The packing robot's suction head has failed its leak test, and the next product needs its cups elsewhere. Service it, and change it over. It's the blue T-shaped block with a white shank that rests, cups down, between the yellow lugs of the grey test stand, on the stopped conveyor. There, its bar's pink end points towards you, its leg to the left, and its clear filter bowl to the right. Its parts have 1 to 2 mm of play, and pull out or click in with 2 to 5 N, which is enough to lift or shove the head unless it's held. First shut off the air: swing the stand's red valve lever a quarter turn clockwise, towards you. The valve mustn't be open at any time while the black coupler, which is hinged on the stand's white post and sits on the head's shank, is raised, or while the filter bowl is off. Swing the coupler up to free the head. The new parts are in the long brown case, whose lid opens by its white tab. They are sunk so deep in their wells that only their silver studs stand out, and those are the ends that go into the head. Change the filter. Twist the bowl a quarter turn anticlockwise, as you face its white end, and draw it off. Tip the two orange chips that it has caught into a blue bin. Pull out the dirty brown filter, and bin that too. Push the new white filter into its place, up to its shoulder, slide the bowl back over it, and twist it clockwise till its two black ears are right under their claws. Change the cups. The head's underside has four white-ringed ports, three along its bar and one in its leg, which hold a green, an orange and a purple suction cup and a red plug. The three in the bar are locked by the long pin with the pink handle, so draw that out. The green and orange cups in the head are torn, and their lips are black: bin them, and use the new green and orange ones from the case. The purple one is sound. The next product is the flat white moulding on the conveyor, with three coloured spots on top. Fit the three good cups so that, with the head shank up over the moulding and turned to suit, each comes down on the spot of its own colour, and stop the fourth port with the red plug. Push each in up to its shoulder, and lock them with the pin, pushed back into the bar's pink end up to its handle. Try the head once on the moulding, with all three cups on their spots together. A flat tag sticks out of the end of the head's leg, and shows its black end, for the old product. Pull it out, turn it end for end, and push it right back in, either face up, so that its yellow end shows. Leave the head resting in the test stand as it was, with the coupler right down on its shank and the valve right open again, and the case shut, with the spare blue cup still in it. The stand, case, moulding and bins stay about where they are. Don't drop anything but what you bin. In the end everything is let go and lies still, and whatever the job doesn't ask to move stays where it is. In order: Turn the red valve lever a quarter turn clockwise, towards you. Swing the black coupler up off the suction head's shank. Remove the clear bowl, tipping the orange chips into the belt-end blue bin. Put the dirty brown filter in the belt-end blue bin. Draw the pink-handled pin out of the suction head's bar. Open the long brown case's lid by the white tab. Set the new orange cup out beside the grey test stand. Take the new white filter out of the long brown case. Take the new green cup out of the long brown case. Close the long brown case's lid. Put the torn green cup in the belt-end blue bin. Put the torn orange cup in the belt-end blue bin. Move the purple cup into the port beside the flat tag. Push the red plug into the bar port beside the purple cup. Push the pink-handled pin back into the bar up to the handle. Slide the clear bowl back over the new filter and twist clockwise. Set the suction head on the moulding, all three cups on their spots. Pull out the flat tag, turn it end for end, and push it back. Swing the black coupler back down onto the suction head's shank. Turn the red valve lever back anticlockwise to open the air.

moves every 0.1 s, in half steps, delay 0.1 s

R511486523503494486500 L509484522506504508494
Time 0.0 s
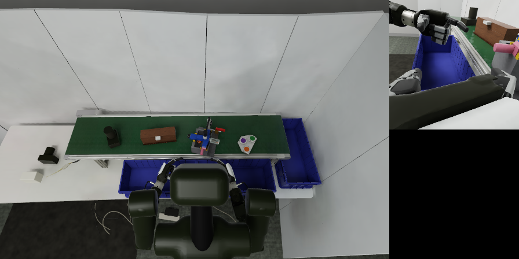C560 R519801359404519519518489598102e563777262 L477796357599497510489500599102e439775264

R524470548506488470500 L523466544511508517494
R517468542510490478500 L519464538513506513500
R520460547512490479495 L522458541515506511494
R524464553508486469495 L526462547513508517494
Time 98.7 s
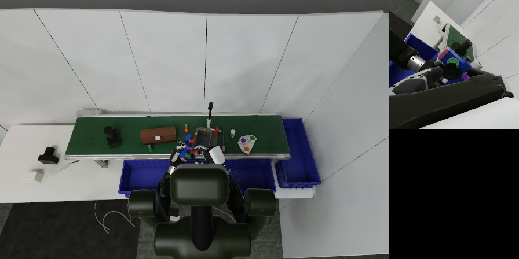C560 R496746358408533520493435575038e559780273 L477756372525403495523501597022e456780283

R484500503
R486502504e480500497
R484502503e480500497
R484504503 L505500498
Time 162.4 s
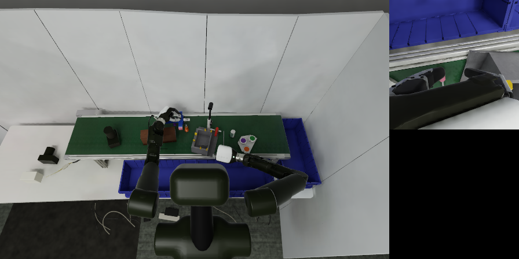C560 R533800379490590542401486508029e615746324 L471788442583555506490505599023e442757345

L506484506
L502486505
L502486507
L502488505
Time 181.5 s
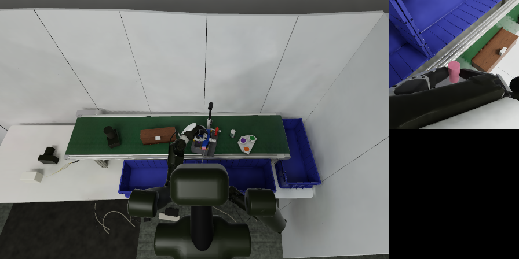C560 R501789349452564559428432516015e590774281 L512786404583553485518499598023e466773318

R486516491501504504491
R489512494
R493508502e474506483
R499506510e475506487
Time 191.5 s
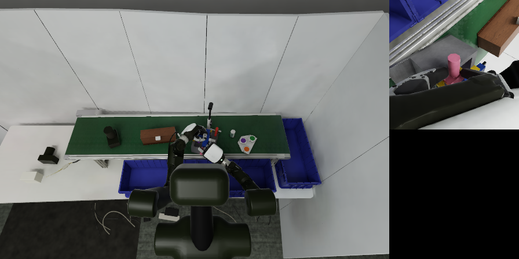C560 R506794387449563559431430516019e580777307 L512786404583553486518499598023e466774318

R494502485500504500508
R493506478500502500507
R509490467501500498505
R522474459
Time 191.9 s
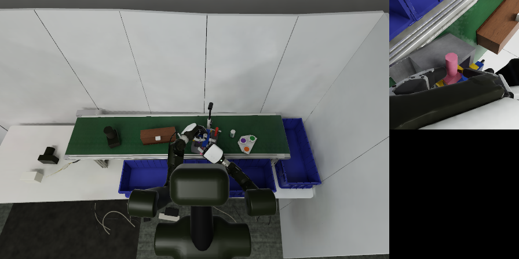C560 R507793386451562561432429517025e581777306 L512786404583553485518499598023e466774318

R537464479496500486507
R548464508494504475507 Le489502502
R547458529497506472509 Le489502502
R542454538500506470507
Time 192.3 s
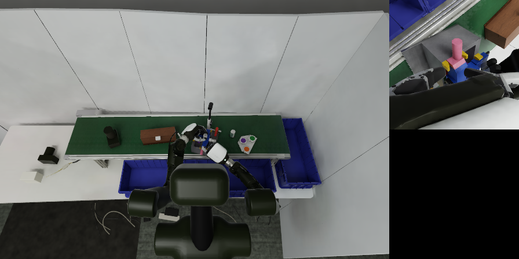C560 R514787385461569560425438522030e589774303 L512786404583553485518499598023e465774318

R532466530498504476505e548464544
R535474533498504474508e548458550
R541486539496504467508
R530490529496504473506
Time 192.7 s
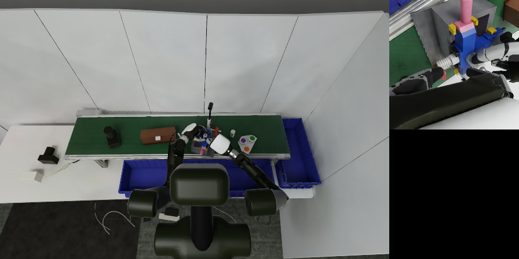C560 R523781394478576561416454529035e598768311 L512786404583553485518499598023e464774318

R530500531498504474508
R536514538495504471508e525460551
R532518530494504475506e527460545
R533526532496504473508
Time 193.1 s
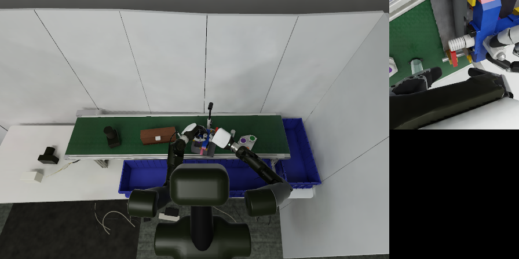C560 R530781402495580559411470533040e602762320 L512786404583553485518499598023e464774318

R533536532496504473508
R534542531494506473505
R520530515496504482500e508478526
R515526511496502486508e509476524
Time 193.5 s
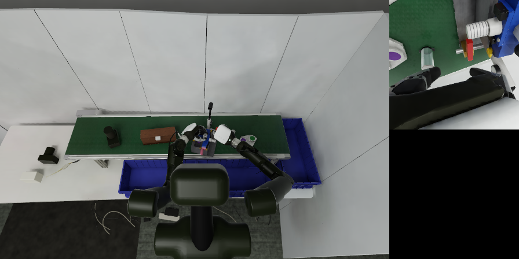C560 R537786409510581558409484538044e603757326 L512786404583553485518499598023e464774318

R517528512497500484508
R520528511494502485506
R516526508496502488500
R511522504498500489500
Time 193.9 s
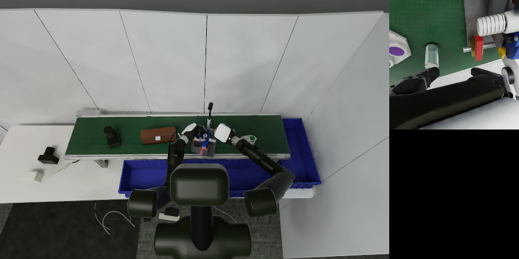C560 R540789413517581557409491540048e604754330 L512786404583553485518499598023e464774318

R508522503497500490500e502488513
R508522501497500490500e504486514
R510520501497500490500
R510520501497500490500
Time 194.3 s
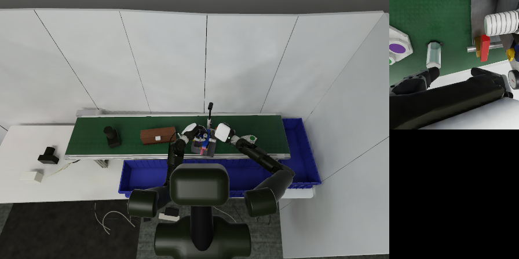C560 R541791414522580556409496541048e604752332 L512786404583553485518499598023e464774318

R506518500496500492500
R503514497
R500512494
R499512491
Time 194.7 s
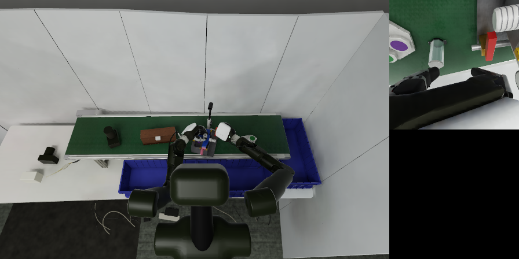C560 R543792416525579556409499542048e603751334 L512786404583553485518499598023e464774318

R499514489
R499514489
R501510492
R501504496
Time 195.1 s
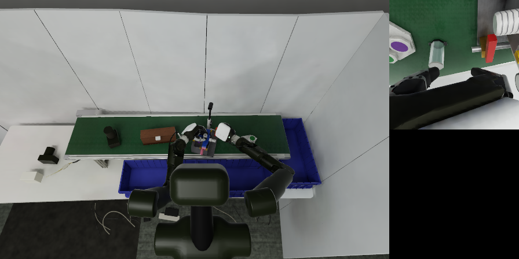C560 R543793416525579555409500542048e603751334 L512786404583553485518499598023e464774318

hold
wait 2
R525502515
R549502529
R569502538
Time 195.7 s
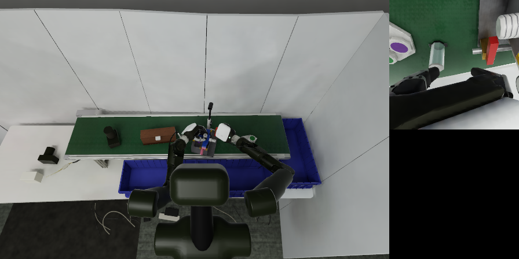C560 R544794416525580555409501540049e604751334 L512786404583553485518499598023e464774318

R569498538
R547494529
R521496513e509480510
R502496505e506486508
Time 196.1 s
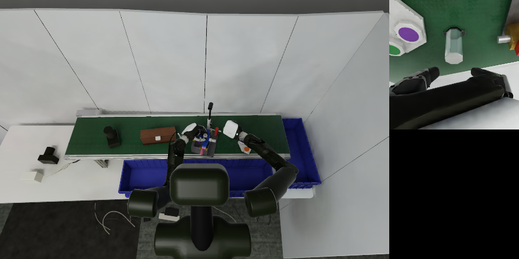C560 R555795422527580554409502542049e607747335 L512786404583553485518499598023e464774318

R497510503
R497526501
R502534501
R496530501
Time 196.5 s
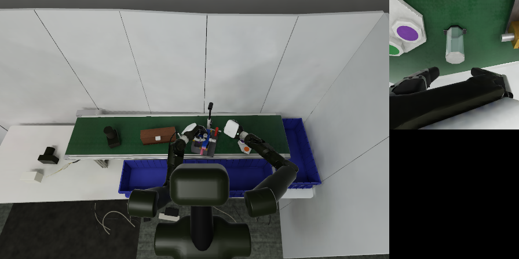C560 R556797423526579555409501542049e606747336 L512786404583553485518499598023e464774318

R496528499
R498516499
R498512499
R497512501
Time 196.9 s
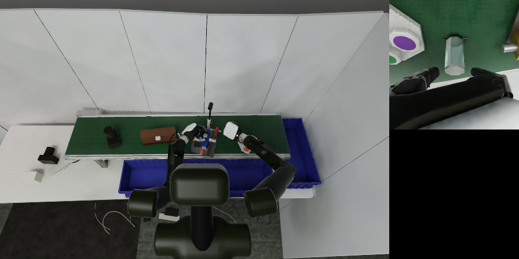C560 R556802423526580555409501542049e604749336 L512786404583553485518499598023e464774318

R497514501
R498516499
R498514499
R498510499
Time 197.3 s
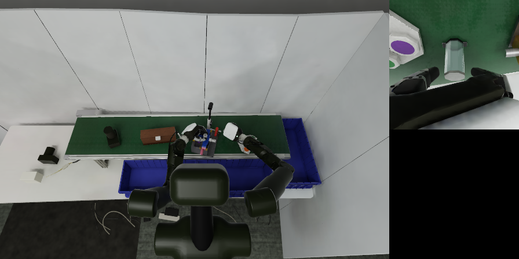C560 R556804423526579555409501542049e603750336 L512786404583553485518499598023e464774318

R496504501
hold
R497498501501498503460
R497498501501498503460
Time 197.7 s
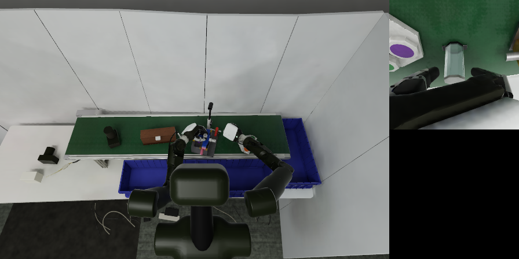C560 R556805422526580555409501542040e603750336 L512786404583553485518499598023e464774318

R499498502500500500474
R499498502500500500479
R500500500500500500479
R498500499500500500479
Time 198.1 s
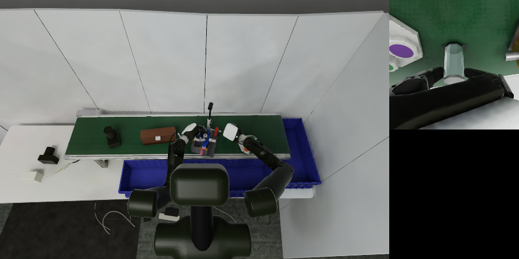C560 R556805422526580555409501541028e603750336 L512786404583553485518499598023e464774318

R500500500
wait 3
R499478497499500502490
R499454497501500504490
R494454492502502518490
R498464489501506528490
R493480483501508534490
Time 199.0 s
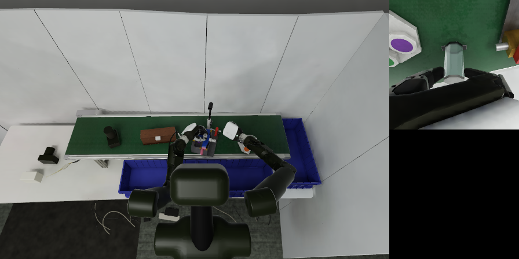C560 R554799421520581555409494542028e605749334 L512786404583553485518499598023e464774318

R493494477502510537490
R493498477502510539490
R493500477500510538490
R491500476500508538490
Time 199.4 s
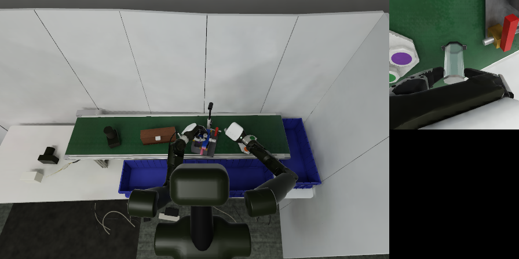C560 R553797418503584555416472547028e606753327 L512786404583553485518499598023e464774318

R493500477500508538490
R494500479500510538490
R494500479502512539490
R493498478502510539490
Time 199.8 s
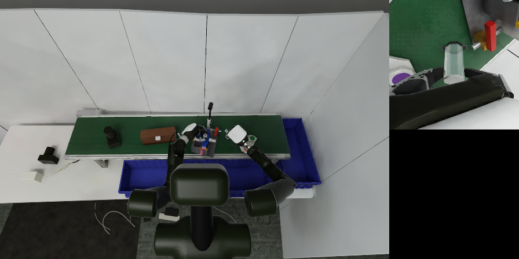C560 R551796413484582555429451551028e604759321 L512786404583553485518499598023e464774318

R491500478500510538490
R493500478500510538490
R491500478502510539490
R491500476500510538490
